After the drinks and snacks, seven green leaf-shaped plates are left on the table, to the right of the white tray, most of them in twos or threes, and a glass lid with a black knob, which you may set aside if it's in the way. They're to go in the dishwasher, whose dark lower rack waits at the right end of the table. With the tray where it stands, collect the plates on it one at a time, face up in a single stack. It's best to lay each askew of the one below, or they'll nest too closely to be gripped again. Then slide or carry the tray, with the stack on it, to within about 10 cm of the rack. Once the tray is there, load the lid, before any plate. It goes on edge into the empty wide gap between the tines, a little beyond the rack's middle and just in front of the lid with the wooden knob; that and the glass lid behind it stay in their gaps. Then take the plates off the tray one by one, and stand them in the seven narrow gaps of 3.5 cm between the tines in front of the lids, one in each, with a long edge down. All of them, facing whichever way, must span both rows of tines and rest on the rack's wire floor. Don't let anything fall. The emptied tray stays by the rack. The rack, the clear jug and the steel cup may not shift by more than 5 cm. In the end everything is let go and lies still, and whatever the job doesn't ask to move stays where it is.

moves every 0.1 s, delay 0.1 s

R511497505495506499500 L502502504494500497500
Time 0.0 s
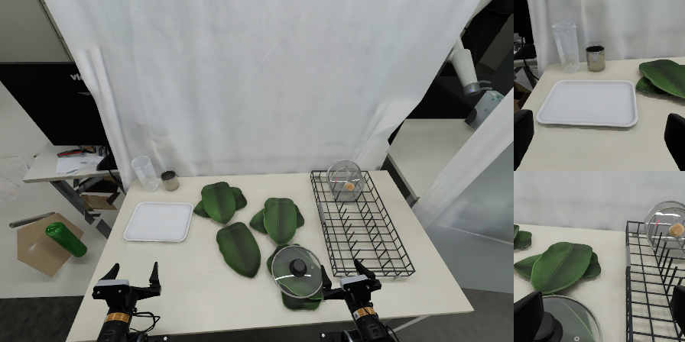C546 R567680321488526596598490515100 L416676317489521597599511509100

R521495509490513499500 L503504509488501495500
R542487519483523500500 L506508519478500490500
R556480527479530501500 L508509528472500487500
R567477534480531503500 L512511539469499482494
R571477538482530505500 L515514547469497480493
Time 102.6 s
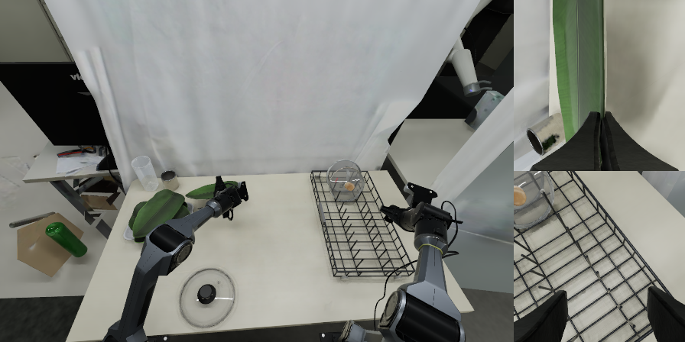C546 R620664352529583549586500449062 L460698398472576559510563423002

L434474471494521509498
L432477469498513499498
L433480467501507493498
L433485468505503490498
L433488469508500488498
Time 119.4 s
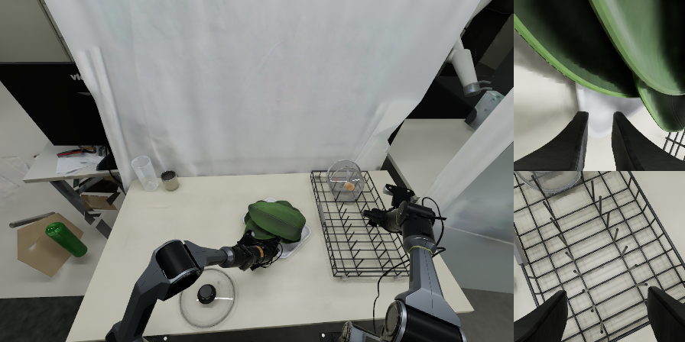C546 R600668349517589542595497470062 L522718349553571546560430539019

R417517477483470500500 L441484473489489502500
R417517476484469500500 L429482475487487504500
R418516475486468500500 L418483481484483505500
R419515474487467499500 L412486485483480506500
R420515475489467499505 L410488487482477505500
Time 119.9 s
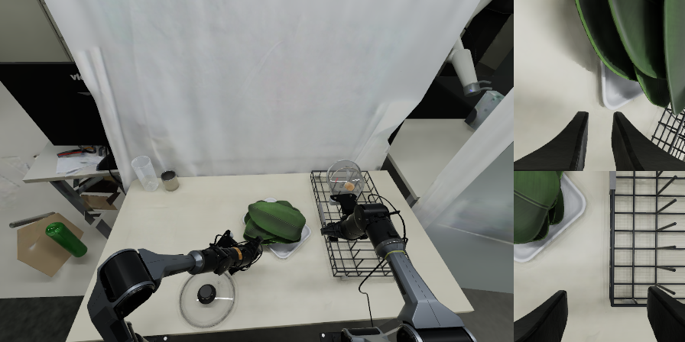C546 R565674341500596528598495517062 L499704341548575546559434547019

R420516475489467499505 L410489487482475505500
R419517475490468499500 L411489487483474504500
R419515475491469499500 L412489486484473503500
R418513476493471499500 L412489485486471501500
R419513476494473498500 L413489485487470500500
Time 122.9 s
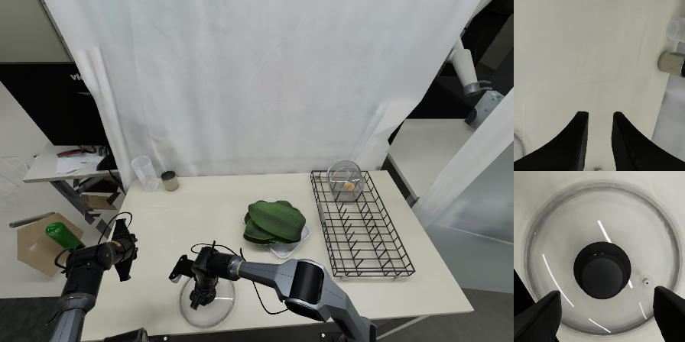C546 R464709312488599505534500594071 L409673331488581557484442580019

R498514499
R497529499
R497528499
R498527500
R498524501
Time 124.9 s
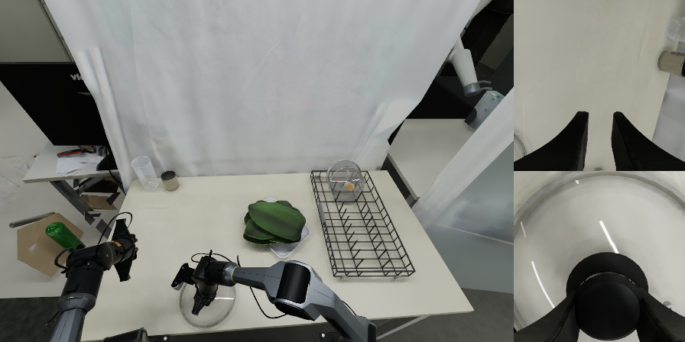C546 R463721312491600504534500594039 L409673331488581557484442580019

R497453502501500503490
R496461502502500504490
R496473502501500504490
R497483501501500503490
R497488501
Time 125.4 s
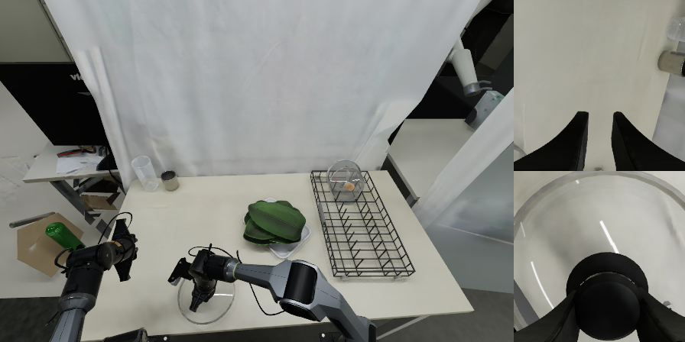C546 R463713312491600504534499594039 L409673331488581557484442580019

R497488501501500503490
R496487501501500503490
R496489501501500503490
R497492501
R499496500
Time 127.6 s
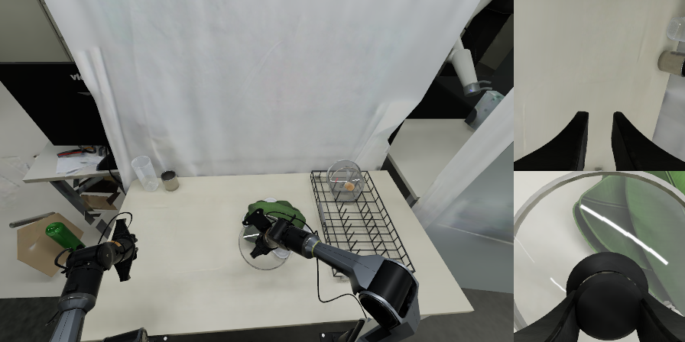C546 R516691348490591540578483560039 L409673331488581557484442580019

R569477547518522510490
R569476547520521511490
R569475547521520510490
R569475546522518510490
R569474546522516509490
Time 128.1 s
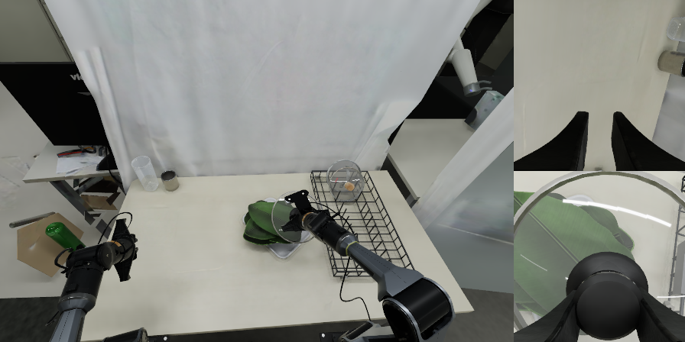C546 R548681368496575566596484524039 L409673331488581557484442580019

R568473545523513508490
R568472545523511507490
R568473544523508507490
R568475544523507506490
R568474544523504506490
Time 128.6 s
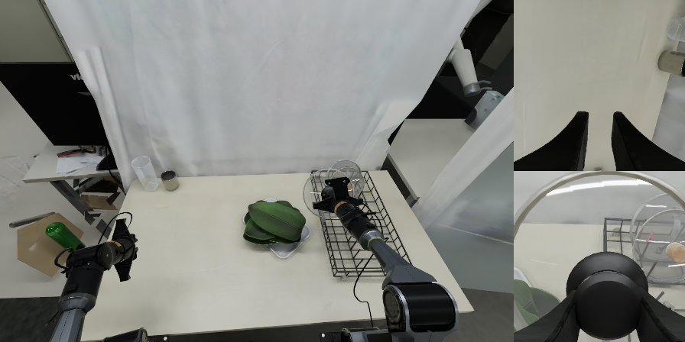C546 R574672384504555583599489503039 L409673331488581557484442580019

R569471545524502506490
R569474545524498506490
R569478544525496506490
R555501537521495505490
R541521530517494505490
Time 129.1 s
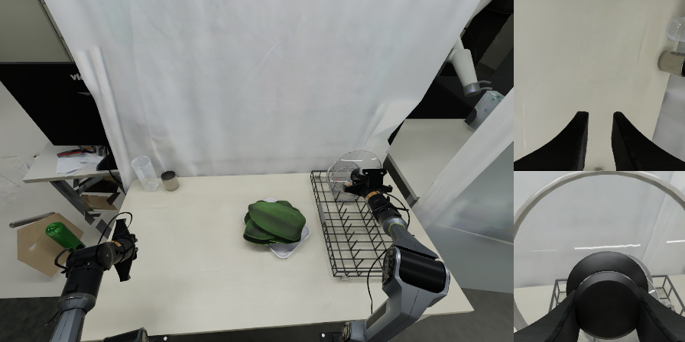C546 R604665401504530595600496497039 L409673331488581557484442580019

R522536519511496503490
R509541512508497502490
R503538505507499500490
R502536501506499500490
R503535499503500500490
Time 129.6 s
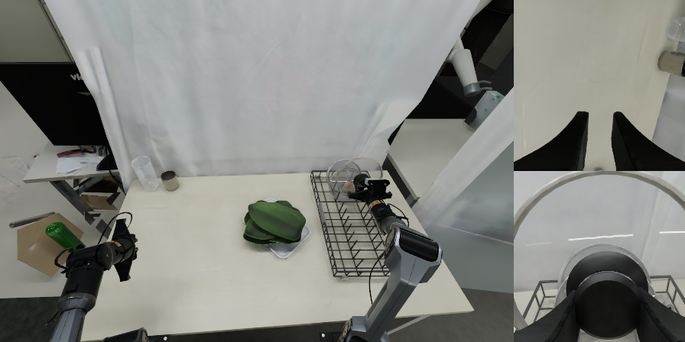C546 R611684407498522598600500502039 L409673331488581557484442580019

R503533499501500501490
R503530498500501501490
R503528499500501501490
R503524498500501501490
R503520498
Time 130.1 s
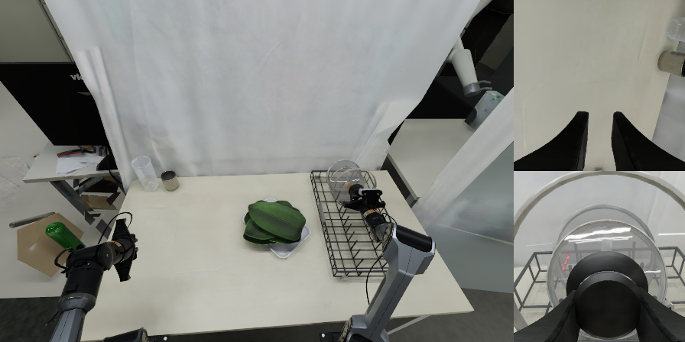C546 R611697407498526596600500502039 L409673331488581557484442580019

R503515498
R503510499503500501490
R503504499503501501490
R504500499503501501490
R504498500504501501514
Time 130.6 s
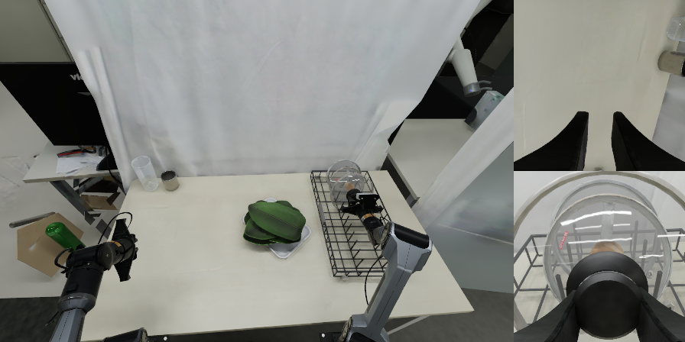C546 R610703406498529596600500502039 L409673331488581557484442580019

R504500499503501501511
R503500499503501501521
R504505498501501501512
R505507498500501501507
R505507497
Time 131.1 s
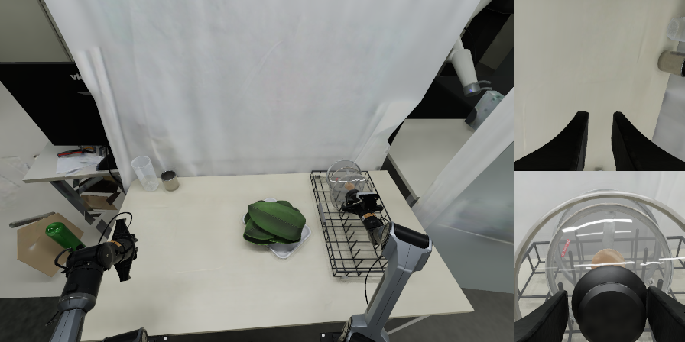C546 R610701407497525597600500503061 L409673331488581557484442580019

R505507497
R504508497
R503508497
R501508498
R501508498
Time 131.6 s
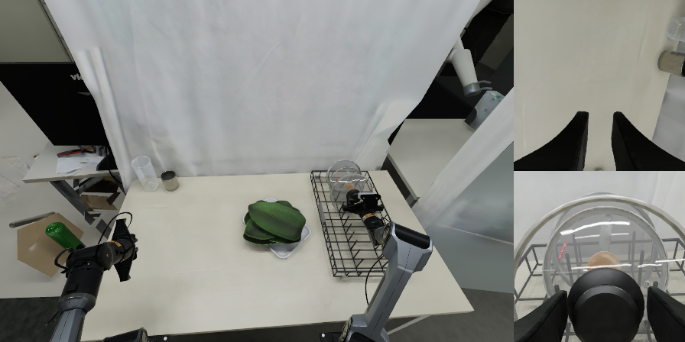C546 R611701407498524597600500502061 L409673331488581557484442580019

R500506498
R500503499
R500503499
R500502499
R499502499
R500502499
R500502499
R500502499
R500502499
R500502499
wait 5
R500497492
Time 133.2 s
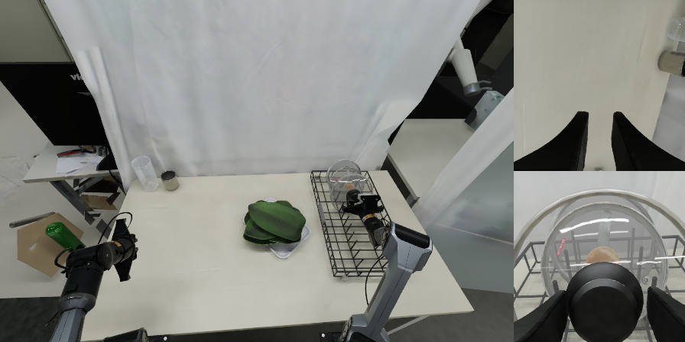C546 R611702406498525597600500502061 L409673331488581557484442580019

R500492484
R497483474498500499500
R495474469
R475470464491497494500
R457469462484495490500
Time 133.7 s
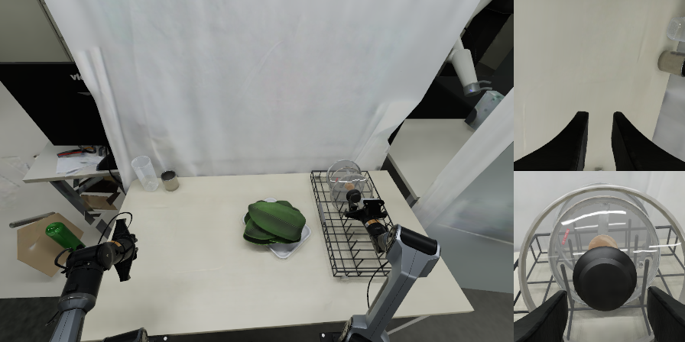C546 R610698395499530595600500501061 L409673331488581557484442580019

R439477464478492484494
R427485468476489480494
R423492471476486477490
R424494471477485475493
R425494471479483473489
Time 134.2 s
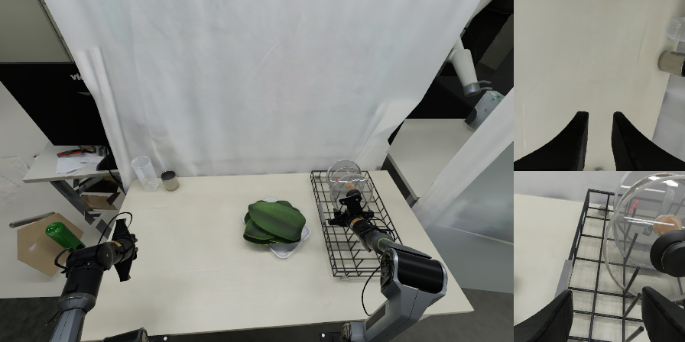C546 R585693381497558582597481517052 L409673331488581557484442580019

R425493471480482471492
R426490472484482470490
R428485474487482470493
R428483475491482470490
R428482475493483470493
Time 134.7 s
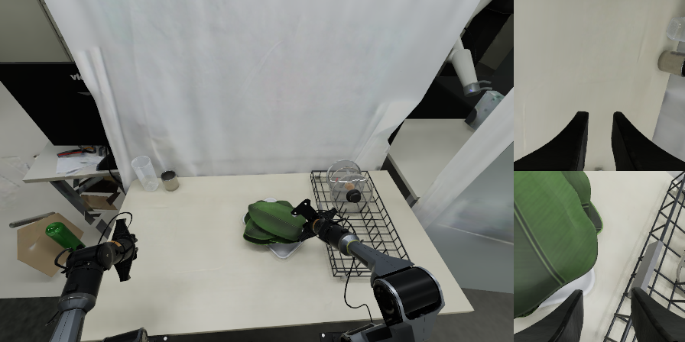C546 R551693366507579561571452552034 L409673331488581557484442580019

R427487476495485469492
R427491476497486469495
R437503483501490472500
R447513490503493476500
R470520502504497486500
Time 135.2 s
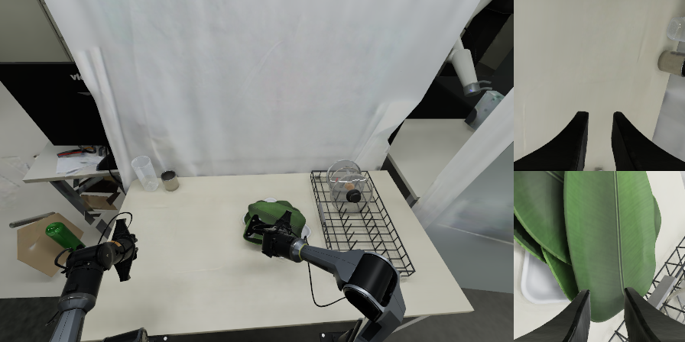C546 R522696356526576560534434567026 L409673331488581557484442580019

R487522511504499493500
R498516513504501499500
R498512513503500501500
R497505509503499502500
R497501506
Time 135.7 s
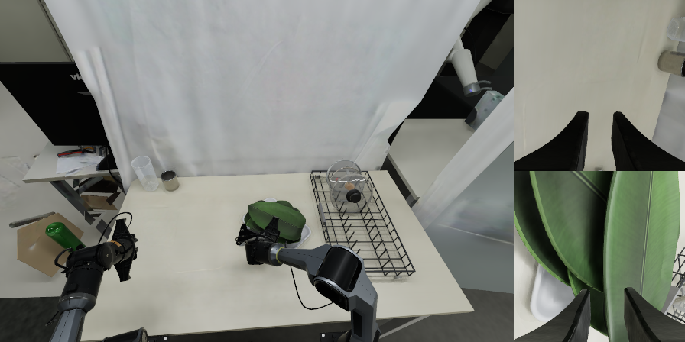C546 R521704359531573561529431566026 L409673331488581557484442580019

R497497504
R496496504
R497496504
R497496503
R497496503
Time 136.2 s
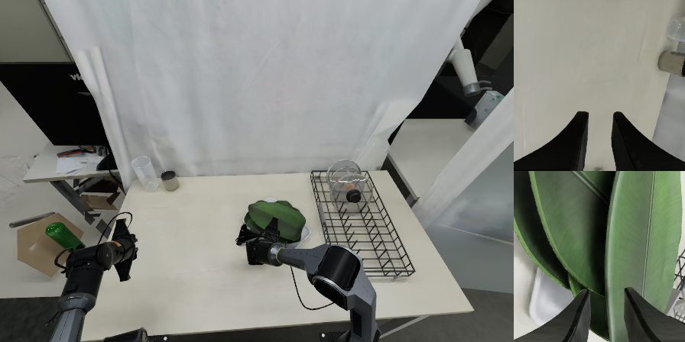C546 R520705359531572562529431566026 L409673331488581557484442580019

R497497502
R497497501
R498497501
R498498501
R498498501
R498498501
hold
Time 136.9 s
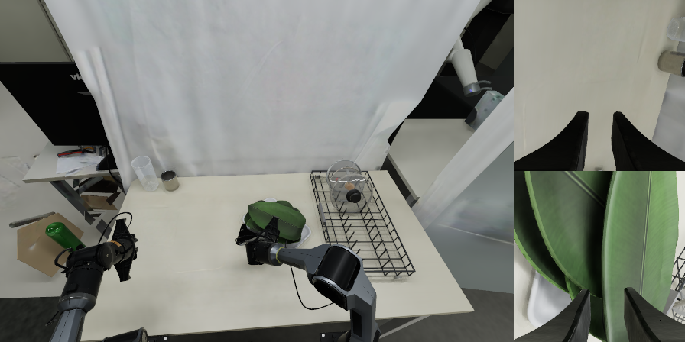C546 R520704360530572563529430565026 L409673331488581557484442580019

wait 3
R500502501500501500500
R500504503
R501509504
R503514505
R505513508
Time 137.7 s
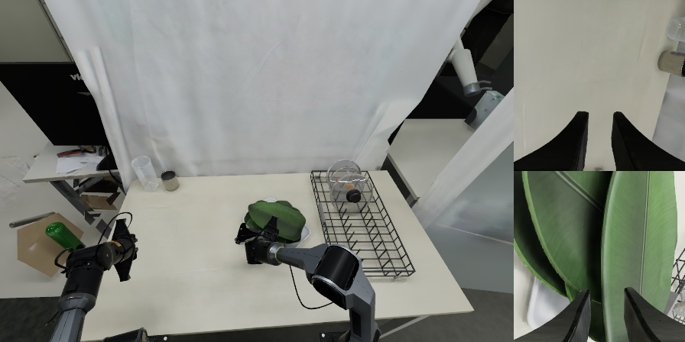C546 R519705361530572563530430565026 L409673331488581557484442580019

R507510509
R508506511
R508504512
R507503511
R506503509
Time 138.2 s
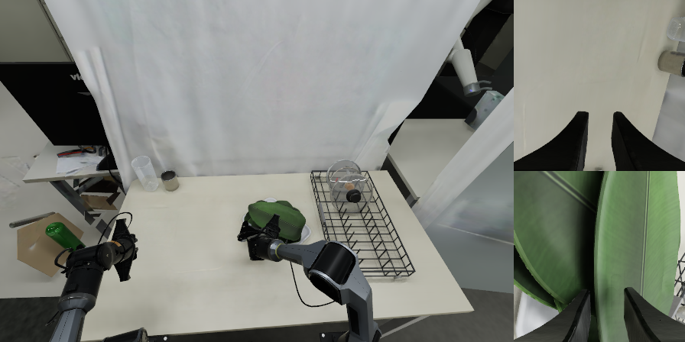C546 R522707365530572563532430564026 L409673331488581557484442580019

R504504506
R503505504
R502507503499500499474
R502509502499500499474
R502508501500500499487
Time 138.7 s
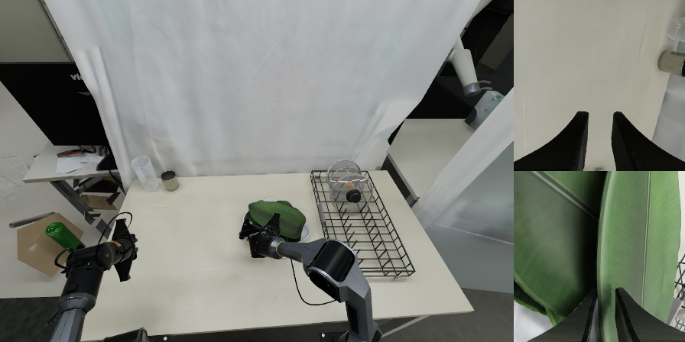C546 R522708367530572563531430564006 L409673331488581557484442580019

R502507500499500499495
R503504499498500498495
R503500498498500498495
R504493500
R506486501
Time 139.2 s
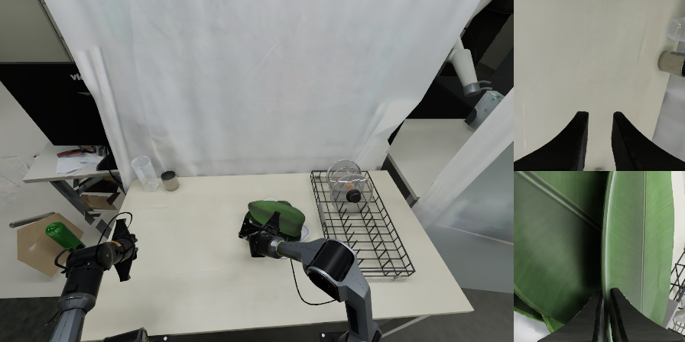C546 R522707367530571564531429564005 L409673331488581557484442580019

R507475504
R508467505
R507462503
R506460499
R506459499
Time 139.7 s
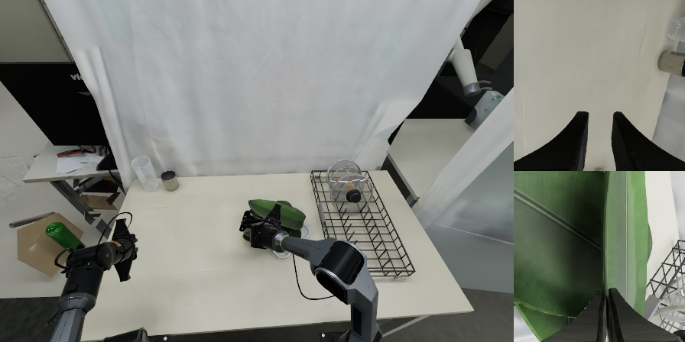C546 R522697369530572563530431565002 L409673331488581557484442580019

R506459500
R506472500
R505483500
R505491500
R505493500
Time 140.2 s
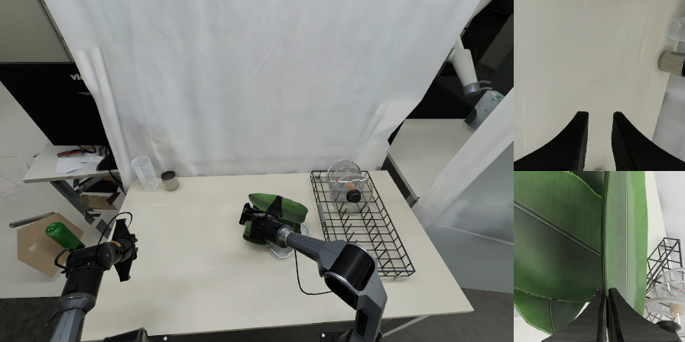C546 R523688369530572562530431566002 L409673331488581557484442580019

R504493500
R504493500
R503494500
R502495501
R501497501
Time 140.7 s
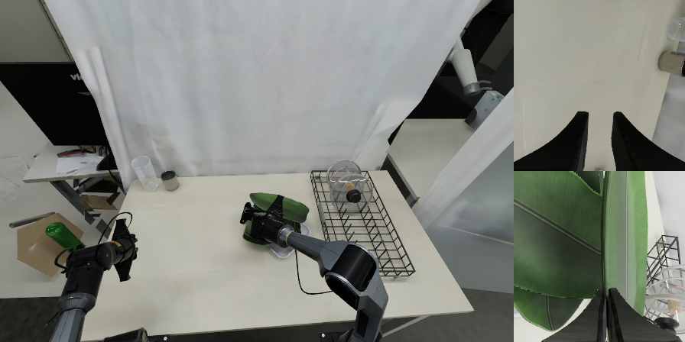C546 R523686369531572562530430565002 L409673331488581557484442580019

hold
hold
hold
R511493500502507505499
R521486501504514510498
R538475502507526518499
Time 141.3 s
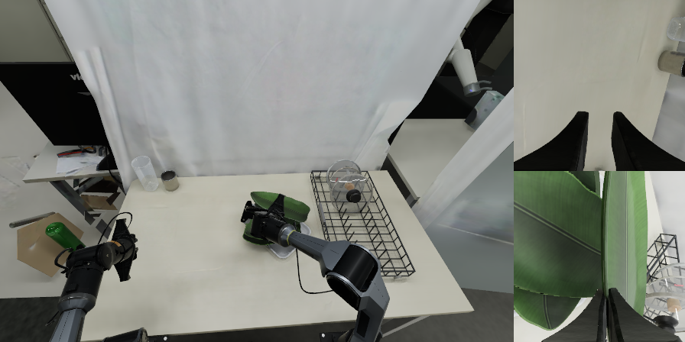C546 R526684370531572562536431562002 L409673331488581557484442580019

R551469503509534523498
R558466503511539526499
R559464504513541528498
R556465505514540528498
R554467506515540529498
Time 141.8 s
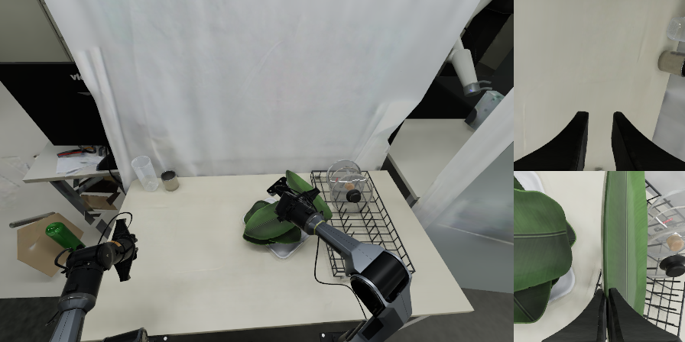C546 R549669372537575555581445521002 L409673331488581557484442580019

R551472506514539530499
R548476507514538531499
R545481508513537532498
R542484509513537533498
R540487510512536534499
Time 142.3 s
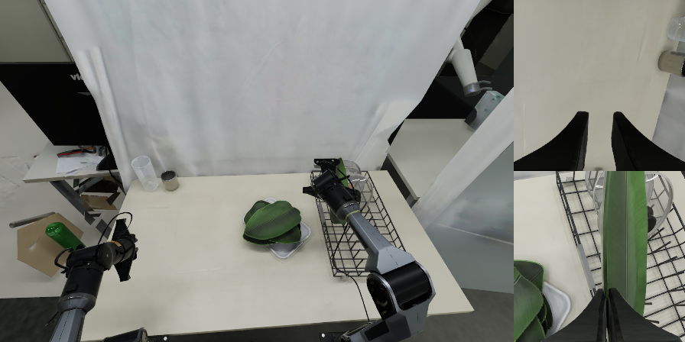C546 R570659375533581548592485463002 L409673331488581557484442580019

R540488511512536534498
R541490511512536534498
R541493513511536534498
R543499515510536535498
R544502517509535535499
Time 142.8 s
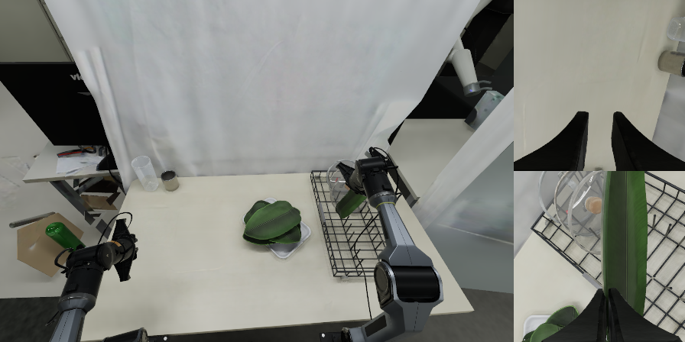C546 R589653378520586547555530422002 L409673331488581557484442580019

R547507522510533537498
R550510527511531539499
R542522532508522534499
R532533535506513528499
R516536528502505517499
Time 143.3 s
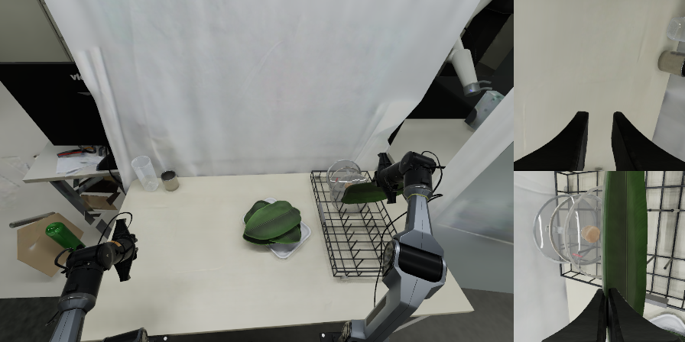C546 R608656385502586551504551414002 L409673331488581557484442580019

R504535520500501509499
R499520514501500503499
R499509510
R499505508
R498505508
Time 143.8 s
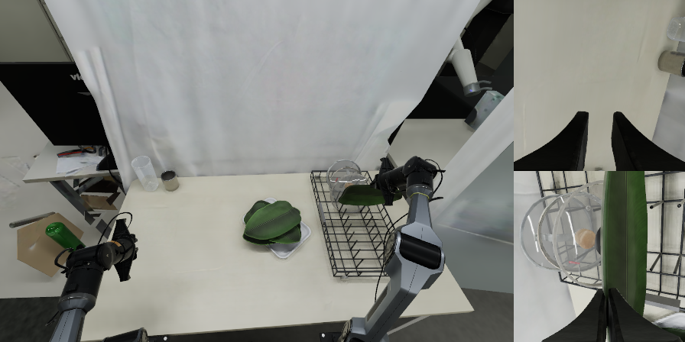C546 R611665390494587550496549413002 L409673331488581557484442580019

R498505508
R498505507
R498505506
R498505504
R498503503
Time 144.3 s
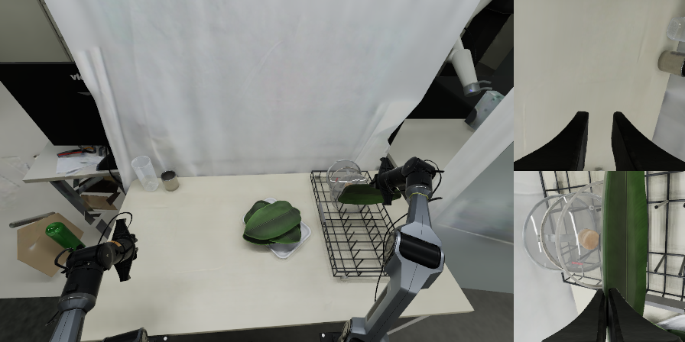C546 R611666391494586551495551414002 L409673331488581557484442580019

hold
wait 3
R500503502
R499506504
R499515505499500500499
R499523504497500500499
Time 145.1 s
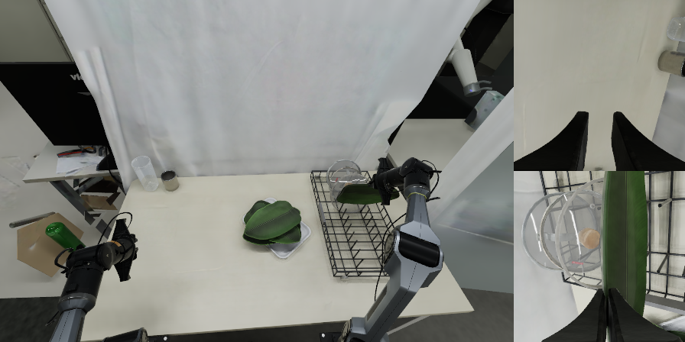C546 R611668392494586551496551414002 L409673331488581557484442580019

R500530505495500500499
R500534506494500500499
R502535507492500499499
R503535507491500499499
R503531506492501499499
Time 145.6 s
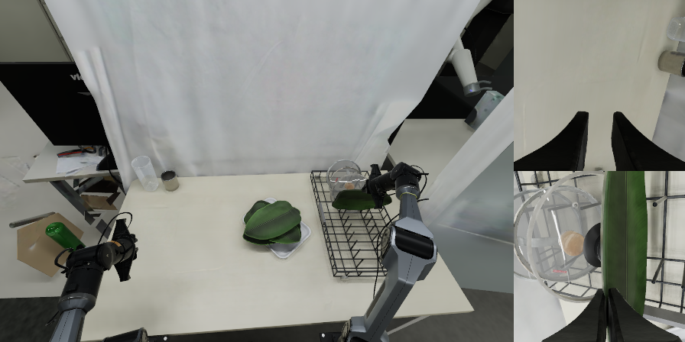C546 R609680395492589545496545411002 L409673331488581557484442580019

R502526505492501499499
R502519503494501499499
R502515502495501499499
R501508499496501500499
R502502499
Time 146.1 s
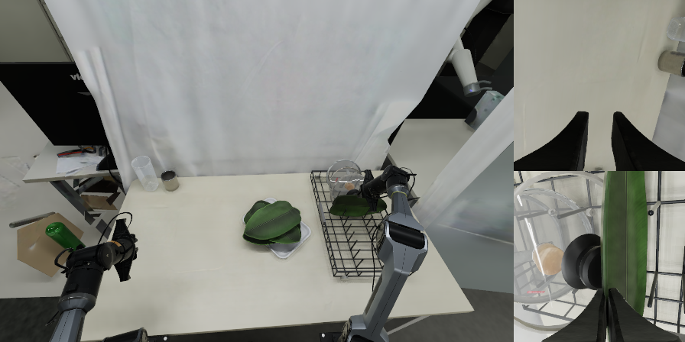C546 R610692397493592537496537407002 L409673331488581557484442580019

R502499498498500500514
R501499498498500500513
R501500498498500500527
R500502497497500500518
R500503497497501500509
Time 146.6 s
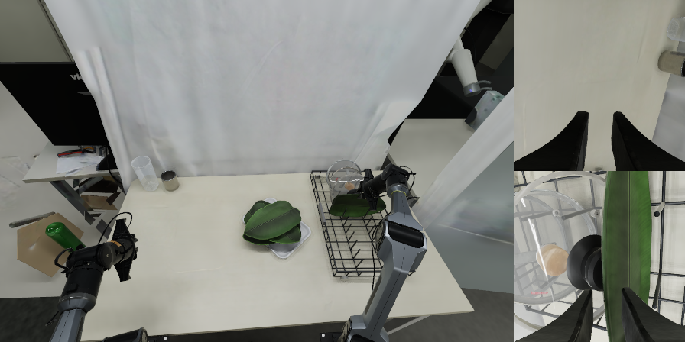C546 R610690399493592538496538408026 L409673331488581557484442580019

R500504497
R500505496
R500505496
R500505496
R501505497
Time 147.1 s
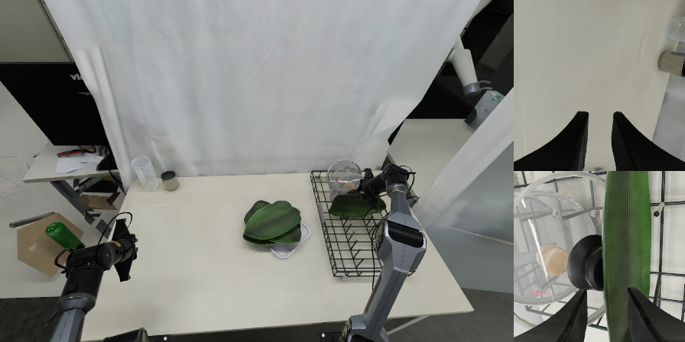C546 R610690398494592538496537407031 L409673331488581557484442580019

R500503498
hold
hold
hold
R500488500501500500500
R500477500
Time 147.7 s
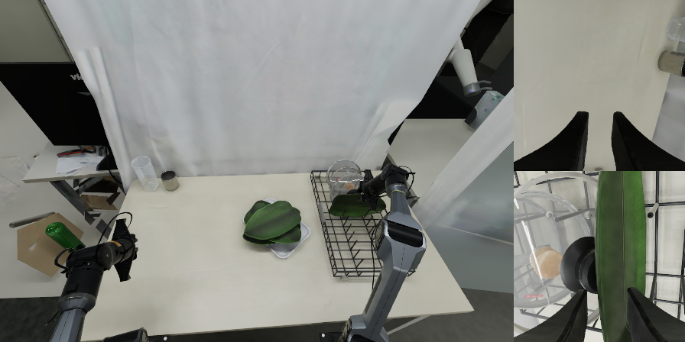C546 R610691398493593536496536407031 L409673331488581557484442580019

R492462492503492494500
R484452484505485489500
R471460477505473481500
R463472473504464476500
R460489475503458473500
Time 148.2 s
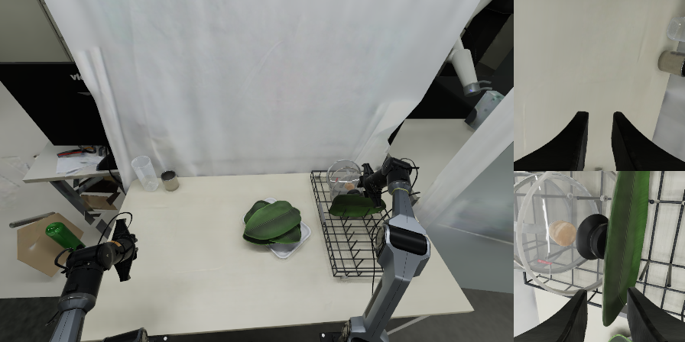C546 R604678392498592538517538409031 L409673331488581557484442580019

R461498478503456472500
R464501481504455472500
R465502483505455472500
R466503484505455472500
R466503485506455472500
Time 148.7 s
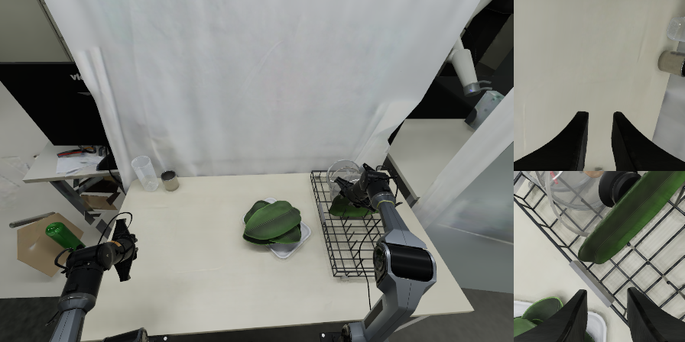C546 R586678381506590542581520446031 L409673331488581557484442580019

R466504486506455472500
R466504487506454472500
R466504487506454472500
R466504487507455473500
R466504487508455474500
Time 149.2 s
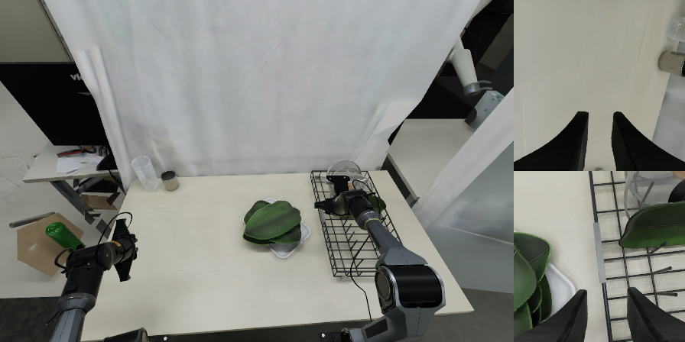C546 R573682374508586550600491500031 L409673331488581557484442580019

R465505487508455474500
R465505487509454474496
R464505487509454474500
R464505488510454474500
R463505488510455475500
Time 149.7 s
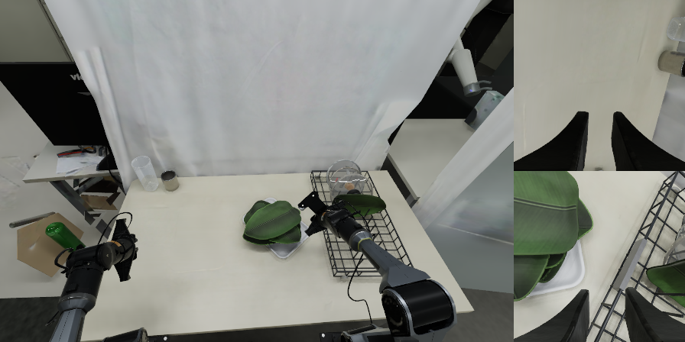C546 R558686367501579561566454559028 L409673331488581557484442580019

R462507487511455476500
R461508486512454476500
R460510486513454477500
R460512486513453478500
R460519489511455481500
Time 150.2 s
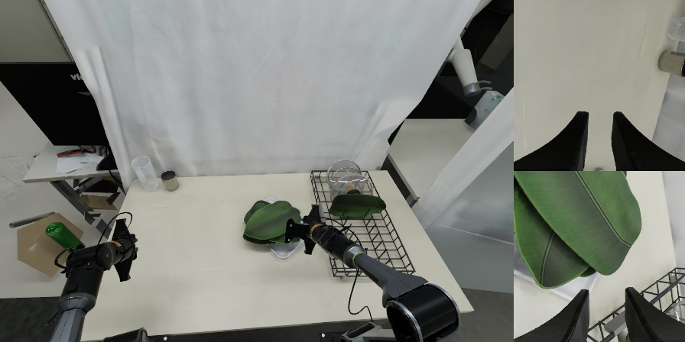C546 R545691362487573567509434574028 L409673331488581557484442580019

R459526491510457484500
R468533498505470490500
R478535504501482496500
R488529508500492501500
R493523508499497503500
